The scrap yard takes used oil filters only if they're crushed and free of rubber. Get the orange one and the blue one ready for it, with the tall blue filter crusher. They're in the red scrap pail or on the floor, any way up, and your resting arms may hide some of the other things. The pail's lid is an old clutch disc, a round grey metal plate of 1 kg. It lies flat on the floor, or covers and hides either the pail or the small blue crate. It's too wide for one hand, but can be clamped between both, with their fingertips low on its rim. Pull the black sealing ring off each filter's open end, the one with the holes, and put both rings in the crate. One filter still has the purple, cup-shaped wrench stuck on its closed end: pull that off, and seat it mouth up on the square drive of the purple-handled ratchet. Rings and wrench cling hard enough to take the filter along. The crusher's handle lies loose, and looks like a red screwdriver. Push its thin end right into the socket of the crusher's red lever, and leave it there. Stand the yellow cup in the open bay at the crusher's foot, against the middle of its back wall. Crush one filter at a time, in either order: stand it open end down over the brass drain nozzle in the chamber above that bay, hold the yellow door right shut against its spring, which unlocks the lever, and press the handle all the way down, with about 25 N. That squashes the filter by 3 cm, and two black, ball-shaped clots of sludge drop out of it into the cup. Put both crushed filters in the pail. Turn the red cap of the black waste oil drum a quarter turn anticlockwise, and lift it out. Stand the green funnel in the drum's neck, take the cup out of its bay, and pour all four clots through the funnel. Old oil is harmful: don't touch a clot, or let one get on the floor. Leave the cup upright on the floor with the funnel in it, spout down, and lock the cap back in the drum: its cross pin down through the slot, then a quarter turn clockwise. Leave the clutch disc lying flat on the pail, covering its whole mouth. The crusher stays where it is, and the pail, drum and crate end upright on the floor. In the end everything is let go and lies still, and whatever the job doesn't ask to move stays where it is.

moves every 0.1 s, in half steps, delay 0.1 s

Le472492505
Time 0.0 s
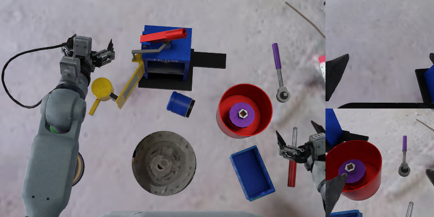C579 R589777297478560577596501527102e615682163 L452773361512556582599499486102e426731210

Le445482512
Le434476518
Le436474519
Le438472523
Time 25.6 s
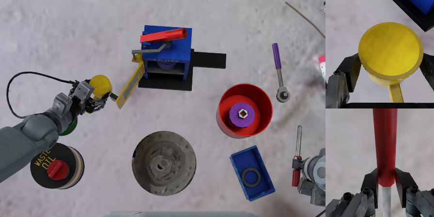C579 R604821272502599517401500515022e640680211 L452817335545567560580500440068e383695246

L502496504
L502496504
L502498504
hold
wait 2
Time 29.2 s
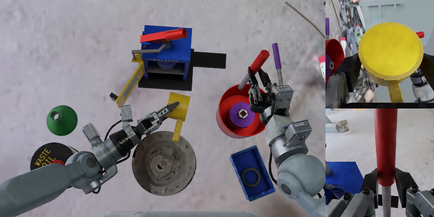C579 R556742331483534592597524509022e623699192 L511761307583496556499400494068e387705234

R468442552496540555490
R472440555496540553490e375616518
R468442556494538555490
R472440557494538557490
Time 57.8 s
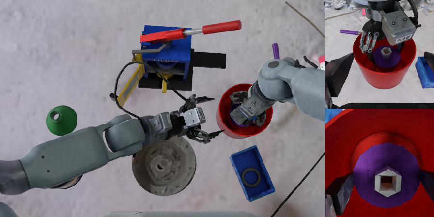C579 R560816308487598488432500573080e620678275 L541780304585546526529500404091e400712250

R504496500
R504490500
R504472500
R500454500
R496446504
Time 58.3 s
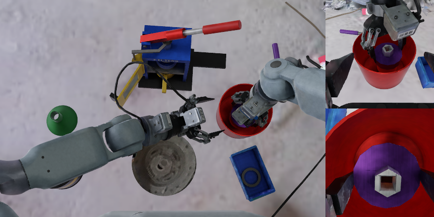C579 R561812307488599488432501573080e622676274 L541780304585546526529500404091e400712250

R493444507
R494444505
R494444505
R496446504
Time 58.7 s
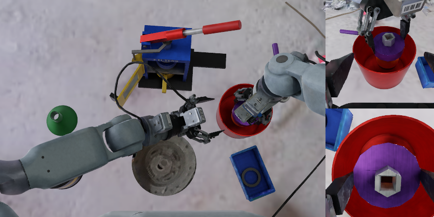C579 R561801307488598488432501573080e626671272 L541780304585546526529500404091e400712250

R495444507e518486480
R496444504e518488478
R494446505
R490448503
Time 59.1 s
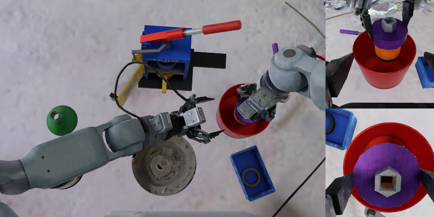C579 R561792307488598488432501573080e629668269 L541780304585546526529500404091e400712250

R485446506
R470454505 L519510506
R460464503 L538522512
R470480501 L546526513
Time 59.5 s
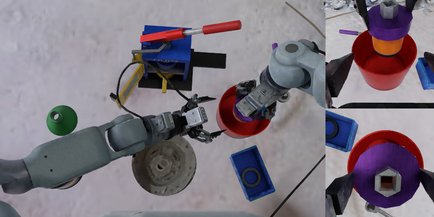C579 R558783307488599488432501574080e630665268 L544781305585546526529500404091e403714251

R488490501 L540528516
R500496504 L538528516
R500496504 L538526516
R500496504 L538524516
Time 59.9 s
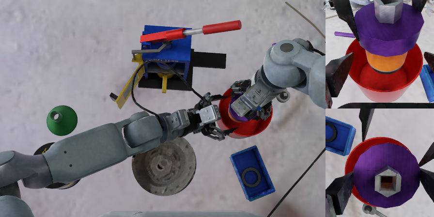C579 R555781307487598488432500573080e630665269 L554787307585546526529500404091e413719254

R500496504 L538524516
R498498502 L521514512500500500460
L505506506500500500460
L498502504500500500460
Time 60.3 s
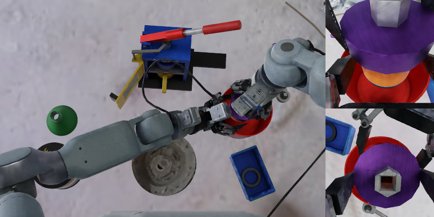C579 R555781307487598488432500574080e630664269 L559790309585546526529500404066e418721256

L500498500500500500460
L500498500500500500460
L500498500500500500460
hold
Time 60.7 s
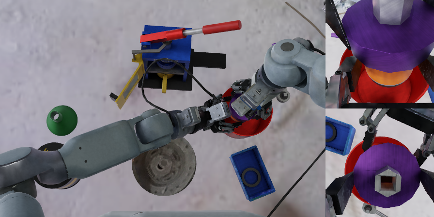C579 R555781308487598488432500574080e630664269 L559790309585547526529500404066e418721256

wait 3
R500500500500500500520
R500500500500500500520 L500500502
R500502500500500500517 L502498502
R502504498498500498506 L502494504
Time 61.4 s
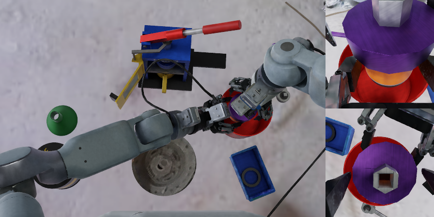C579 R555781308487598489432499574098e630664269 L559791309584547525529500404066e418721256

R504490500 L502494504
R508474501 L502494504
R507446507507496507500 L500488500491498493490
R505428509512490513500 L496480496485498488490
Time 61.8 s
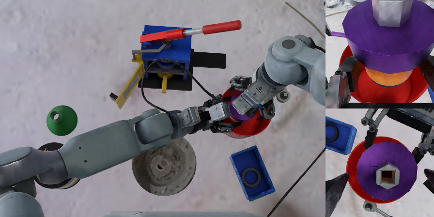C579 R555776308486598489431498573099e632662266 L559790309585546524529496404066e417721255

R498446504523484524500 L485470492469496477490
R490470499532478535500 L478462486456496469490
R492484485530476537500 L473460491454494465490
R490486483528476537500 L471460491452494465490
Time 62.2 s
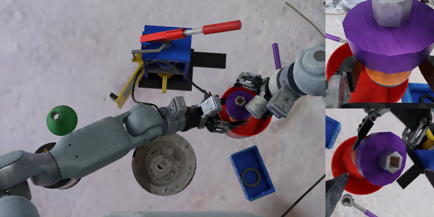C579 R554767310464593506425467558099e640658250 L556781306594531515527463411066e415721252

R492488483528476535500 L470460487450494465490
R494490485528476535500 L470460487450494465490
R494490485526476535500 L472462485450496465490
R501494488526480533500 L474464485450496467490
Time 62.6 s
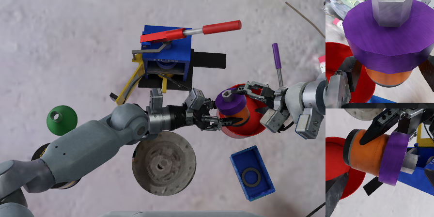C579 R550762308438576517430436531099e644656237 L552770303599510511514428433066e412722246

R503496490526482531500 L474466487454496469490
R503498488524480532500 L476466485456496469490
R503498490524480532500 L478470484458496470490
R503500492526480531500 L482470484463496474490
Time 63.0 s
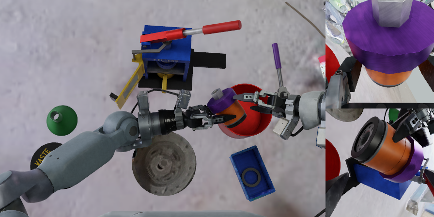C579 R548758307418554519446416505099e644658236 L547762301599491514497408460066e412724240

R503500494528478533500 L488480487474498481490
R503500494528478533500 L493484489482500486490
R506502495525482527500e484552534 L497494494491500493490
R506504495523484524500e481552530 L499500494
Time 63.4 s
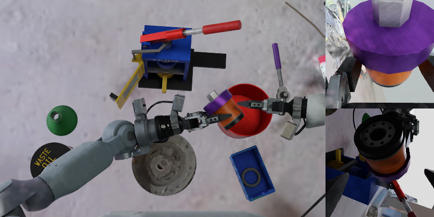C579 R547755305406530513468407481099e642663242 L545759300597483517489405472066e413725237

R504504502514490519500 L499500494
R504508502507494509500 L500500496
R504506502 L500498496
R502506502
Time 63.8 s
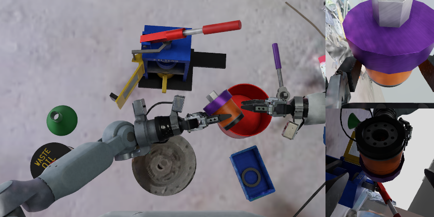C579 R547754305402517509481407470099e640670246 L545758300597483518488405473066e413725237

R502504500
R502504500
R502504500
hold
hold
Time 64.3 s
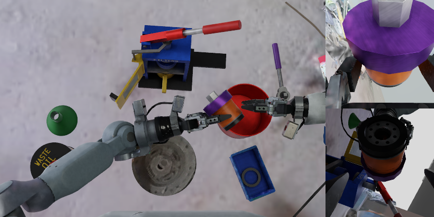C579 R547755305402517509481407470099e639671247 L545758299597483517488404473066e413725236

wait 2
R478504502
R458508505
R444506502
R446508502498498500500
R446508502
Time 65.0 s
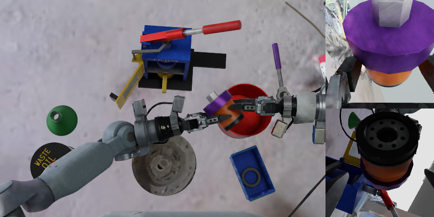C579 R538757306402518509480407470099e638673249 L545758299597483517488404473066e413725236

R446506502
R468502500500498500460
R490498499500498500460
R500498500500500500460
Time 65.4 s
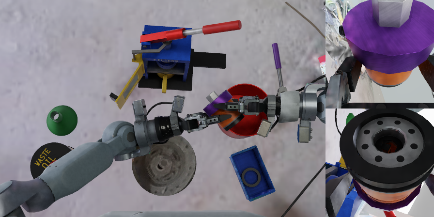C579 R531758306402518507480407470084e636675252 L545758299597483517488404473066e413725236

R500498502500500500460
R500500502500500500460
R500500502500500500460
R489498513
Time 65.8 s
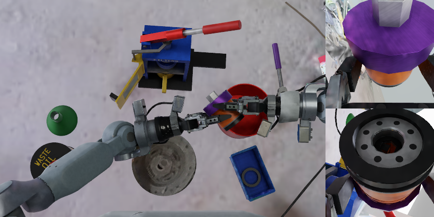C579 R531758306402518507480407470079e636676252 L545758299597483517488404473066e413725236

R481496524
R474494533
R474494533 L504500496
R495490531e494508505
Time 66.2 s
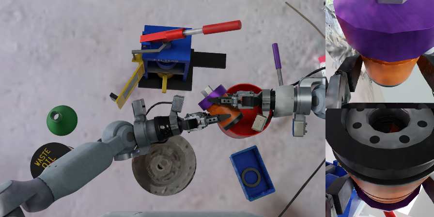C579 R527758311402519507480407470079e634677254 L545758299597482517487405473066e413725236

R513486529e500502498 L498504500
R530482537 L498504502
R537480542 L498504502
R531480541 L498504500
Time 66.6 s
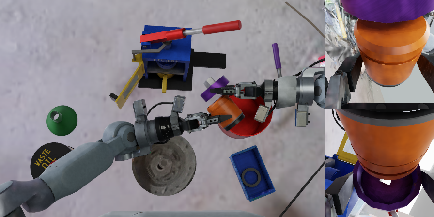C579 R532755317402518507480406471079e634677256 L545758299597482517487405473066e413725236

R519484530 L498504500
R507492511
R501494506
hold
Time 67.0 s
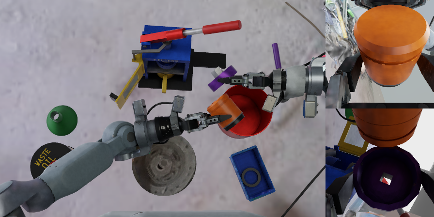C579 R534753321402519508480407470079e634676257 L545758299597482517488405473066e413725236

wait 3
R512492513498502500490
R527488523
R542492554492522503490
R549502575485540506490
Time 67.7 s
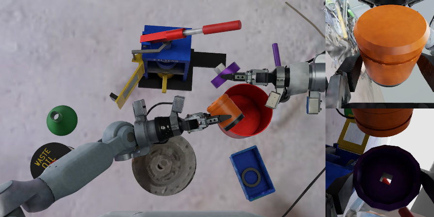C579 R538751328402517514480406474079e634676256 L545758299597483517488404473066e413725236

R552516571479544508490
R550522567475546509490
R555530562473546509490
R556532554473544509490
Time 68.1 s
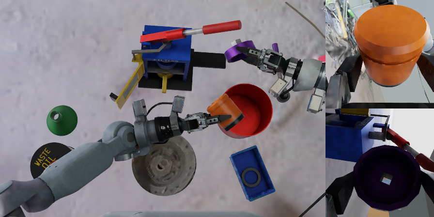C579 R548753342410516540481402495079e635677252 L545758299597483517488404473066e413725236

R563546545469544510490
R569552539467544512490
R572562530465542510490
R575566526465542510490
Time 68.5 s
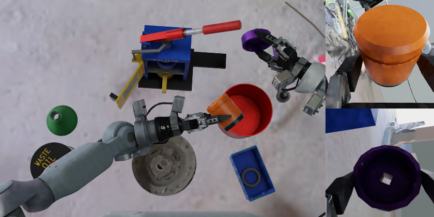C579 R564764354428522566494404527079e636679248 L545758299597483517488404473066e413725236

R576570518463542514490e501516476
R575574508461542514490e502518478
R572576494460540517490
R565576487460538521490
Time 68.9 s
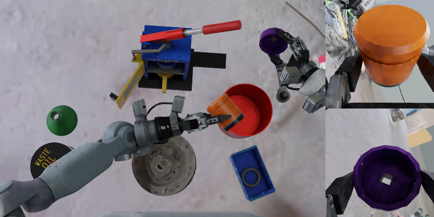C579 R580778357448536577518416551079e636681245 L545758299597483517488404473066e413725236

R559580471458536523490
R558582461457536525490
R553578454457536527490
R550576448457536529490
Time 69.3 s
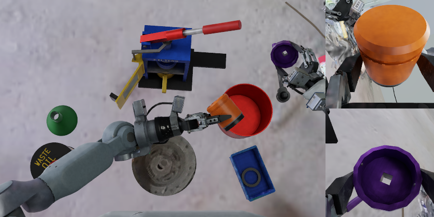C579 R592794351461551576549441565079e636682242 L545758299597483517488404473066e413725236

R538566441457534533490
R531558436458534535490
R520546431460534539490e506504467
R512538426462534540490e506504463
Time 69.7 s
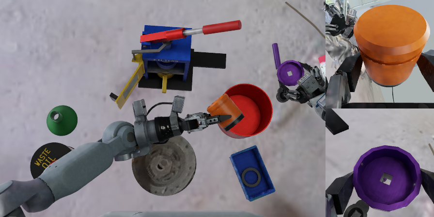C579 R598806339464563568577479561079e637684239 L545758299597483517488404473066e413725236

R507546441471526531490
R501558456480516522490
R501540476491508511490
R507516489
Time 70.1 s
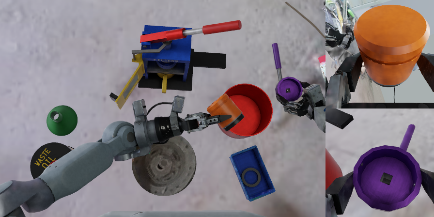C579 R598815330461567563586502551079e636687236 L545758299597483517488404473066e413725236

R506502497
hold
hold
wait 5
R498500502500498500490
